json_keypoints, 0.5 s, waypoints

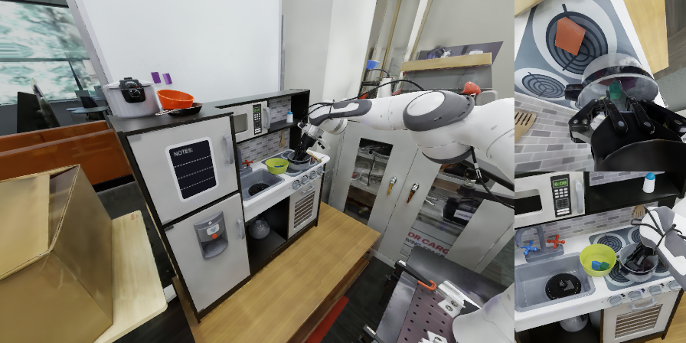R 768 -280 31, 30 40 -87, -73 68 6, 32. Camera 204 456 479, 67 -56 -48, -66 -75 -5
{"arm": {"points": [732.3, -328.1, 135.5, 787.0, -298.0, 29.8, 749.3, -262.8, 33.0]}}

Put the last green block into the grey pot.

{"arm": {"points": [738.5, -298.0, 205.2, 788.1, -278.0, 94.7, 751.7, -241.3, 97.2]}}
